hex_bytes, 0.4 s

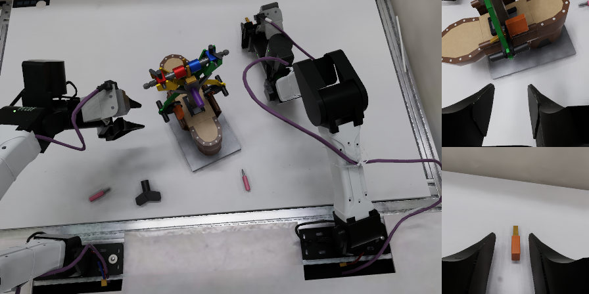R 75 771 647, -31 -4 95, 95 0 31, 43. L -189 657 307, 85 45 27, 20 21 -96, 44. Camera 804, -1 94 33, 100 1 0

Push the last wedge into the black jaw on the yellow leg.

7B98067D58007E47FE7E08008008008008008007DF
